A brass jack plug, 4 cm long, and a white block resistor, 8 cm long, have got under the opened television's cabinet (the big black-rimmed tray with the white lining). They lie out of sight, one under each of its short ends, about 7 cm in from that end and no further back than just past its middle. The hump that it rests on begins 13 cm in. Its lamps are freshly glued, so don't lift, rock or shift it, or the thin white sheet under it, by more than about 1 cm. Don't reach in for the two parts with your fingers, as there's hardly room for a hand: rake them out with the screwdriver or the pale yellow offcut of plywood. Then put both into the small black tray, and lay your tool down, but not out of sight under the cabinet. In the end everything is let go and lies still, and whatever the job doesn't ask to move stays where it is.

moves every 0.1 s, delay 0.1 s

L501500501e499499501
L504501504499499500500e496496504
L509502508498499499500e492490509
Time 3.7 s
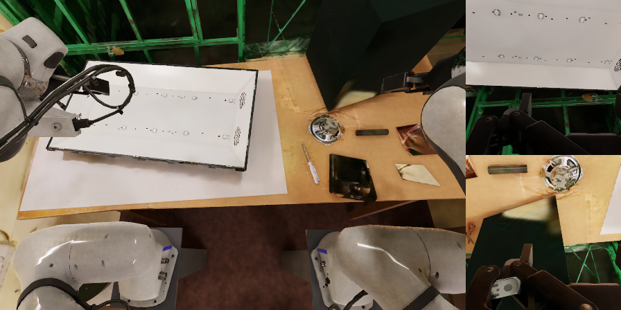C568 R593617338497589545400496502089e579570190 L414615340499588547400498502089e428570191

L515503514497497498500e486484515
L523503521496496498500e480477523
L530503528496495498500e476470532
L536505533495495499500e473465541
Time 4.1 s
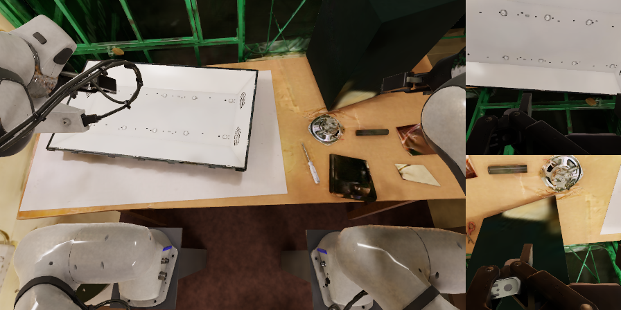C568 R593617338497589545400496502089e579570190 L417616342500589545400500500089e426568193

L543508538494494499500e474461551
L551511541493493500500e476458560
L559515543493493500500e480458568
L569519543494493501500e486459575
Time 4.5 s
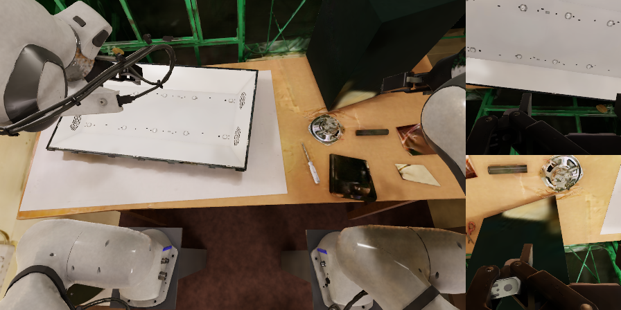C568 R593617338497589545400496502089e579570190 L431620350500592539400502495089e418558206

L578523541494493501500e494462581
L587528538495493502500e503466584
L595532533496493502500e513471587
L602538527497493503500e524477587
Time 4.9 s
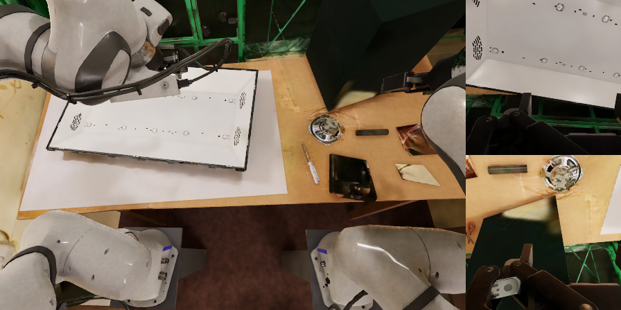C568 R593617338497589545400496502089e579570190 L455628359498594533401502489089e415548226

L608543519498493503500e534483585
L613548510499494503500e544490581
L615553500500494502500e553496575
L616557490501495502500e560503567
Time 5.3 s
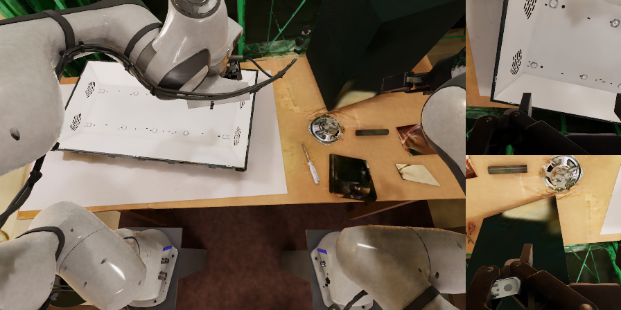C568 R593617338497589545400496502089e579570190 L483639360495595530401500484089e421543246

L613560479502495502500e565510559
L609562470503496501500e568515549
L603563462503497501500e569520540
L595563456503497500500e568524531
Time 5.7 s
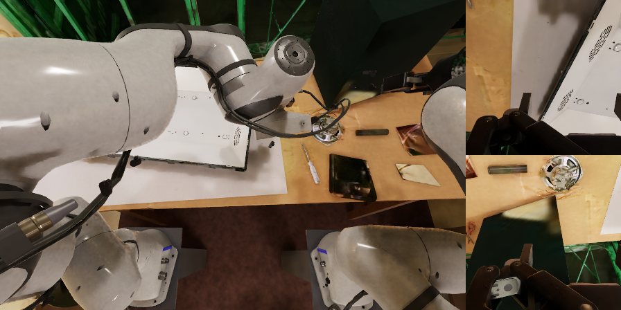C568 R593617338497589545400496502089e579570190 L517658351492595529402498481089e439544263

L586561452503497500500e567526521
L576559451504498499500e563528513
L565555453504498499500e557528507
L555549456504498498500e550527502
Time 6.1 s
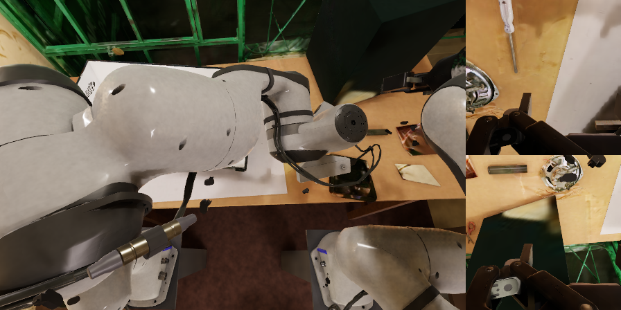C568 R593617338497589545400496502089e579570190 L545680329491595529402497479089e460552270

L545542462504498498500e542525499
L536534469504499498500e534521497
L528525477504499498500e526517496
L520515488503499498500e517511497
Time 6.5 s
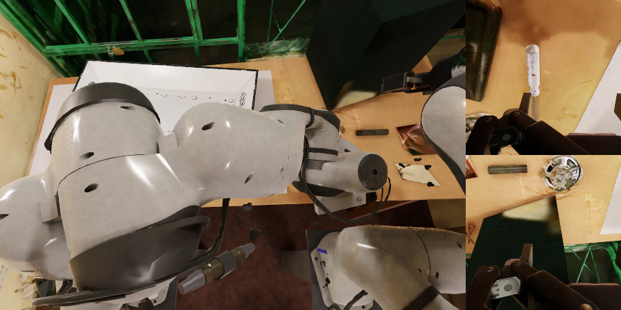C568 R593617338497589545400496502089e579570190 L556693315490595530402497478089e472558269

L513505497503499498500e509506498
L509499504503500498500
L506495507503500498500
L505495507503500498500
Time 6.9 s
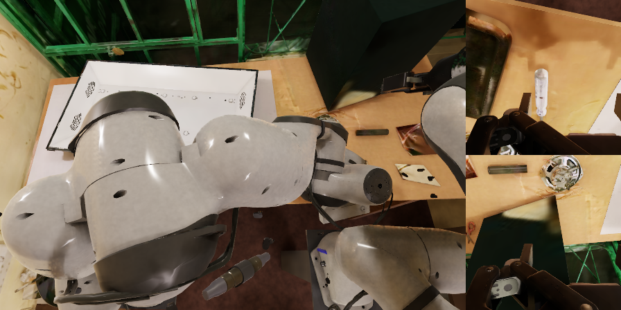C568 R593617338497589545400496502089e579570190 L560698310490595531403497478089e476561269

L504495506502500498500
L504496505502500498500
L504496504
L504496504
L504496504
L504496504
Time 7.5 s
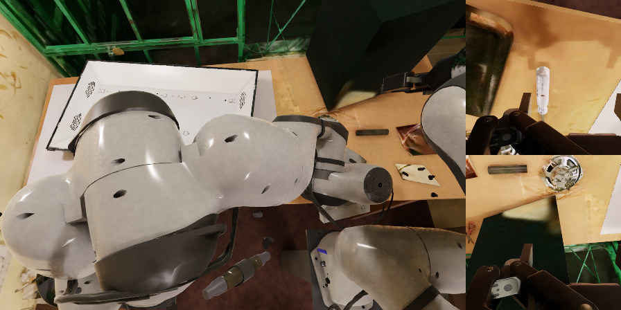C568 R593617338497589545400496502089e579570190 L560698311491594531403498478089e476562269

L503496504
L501497502
L500498501
hold
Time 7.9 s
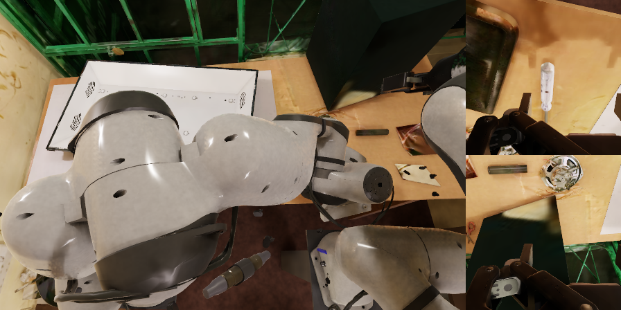C568 R593617338497589545400496502089e579570190 L561697312492594533403499477089e476561269

hold
hold
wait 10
L499499499499511504500
L499499499498521508500
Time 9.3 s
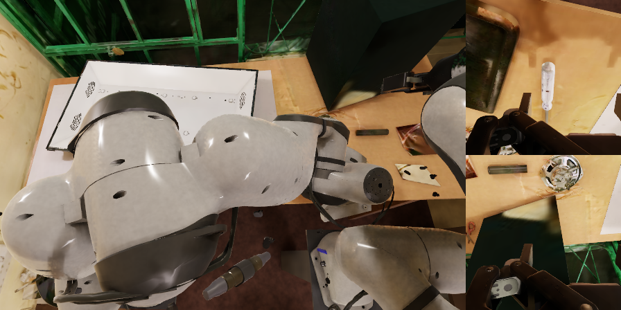C568 R593617338497589545400496502089e579570190 L561697312492594533402500478089e476561269

L499500499496539514493
L498500498495552519493
L498500499493563523488
L497500499493569526495
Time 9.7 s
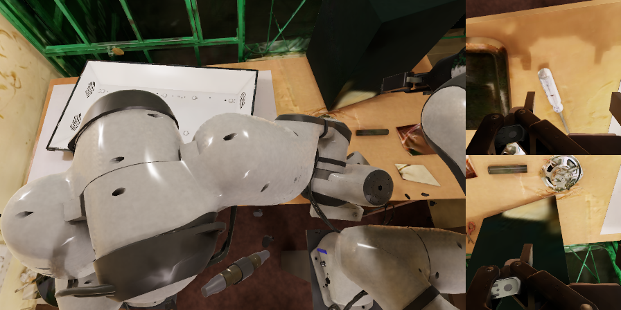C568 R593617338497589545400496502089e579570190 L562697312493594534401489508081e476561269

L496500500492572528490
L495501500493574529495
L496501500493575529490
L497501500493575529495
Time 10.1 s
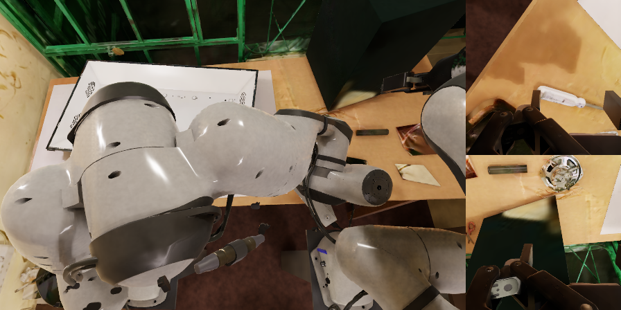C568 R593617338497589545400496502089e579570190 L562696312494594535444468576071e475561273

L497502499492575529490
L497503499492575530494
L497504499492572529490
L497505500493570528495
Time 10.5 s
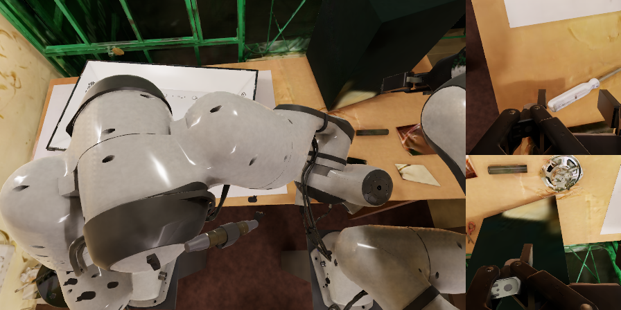C568 R593617338497589545400496502089e579570190 L561695312494594535521467592059e473561275

L498505500493562525495
L499506500494555522500
L502507500492541515500
L504509500489530509500
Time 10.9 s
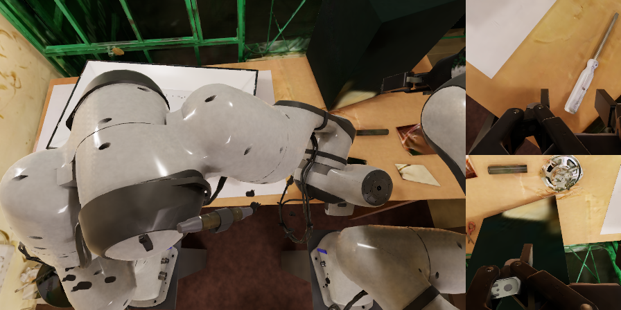C568 R593617338497589545400496502089e579570190 L561695312495593535573480565054e472561278

L508510501486523505500
L511511501484520503500
L512510500486514501500
L514510499486513501500
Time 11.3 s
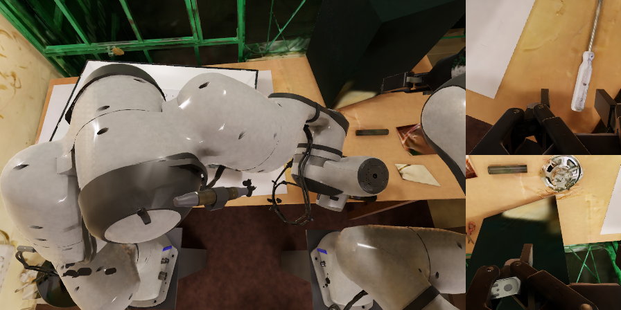C568 R593617338497589545400496502089e579570190 L561696313497596528590491542054e471562282

L516510497485513501500
L516509496485512501500
L517509497485512501495
L516509498485512501495
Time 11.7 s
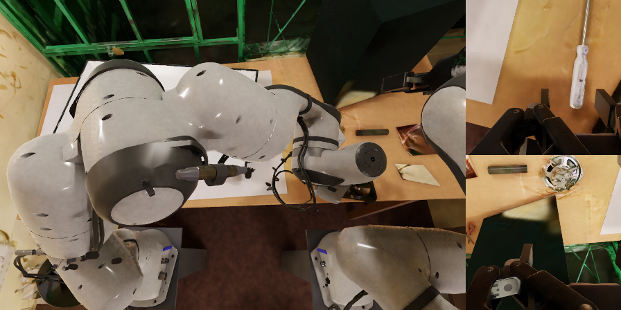C568 R593617338497589545400496502089e579570190 L563697313498598521595495532054e470563285

L513508498488509501500
L510506498490506501500
L508505497493503502500
L507503496494501502500
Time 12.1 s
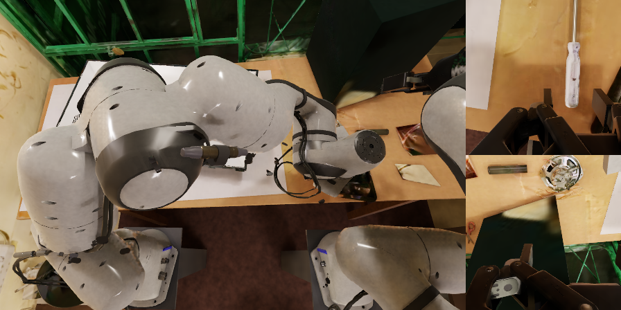C568 R593617338497589545400496502089e579570190 L565698314500599514597497523049e470566289

L506502495494501502500
L505502496494501502500
L504502497494500502500
L504503497494500502500
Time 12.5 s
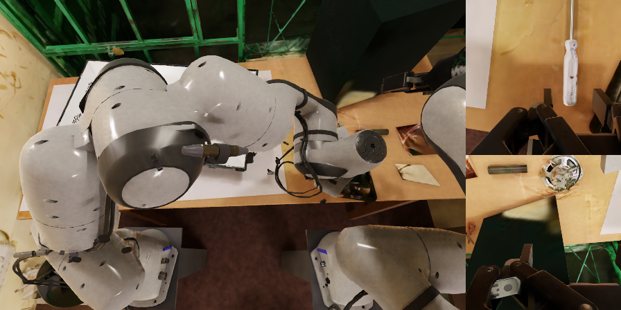C568 R593617338497589545400496502089e579570190 L566698313500599513597497522049e470566290

L503503497495500502500
L504511497495500502493
L504520497495499502493
L505525497495499502493
L506527498495499501500
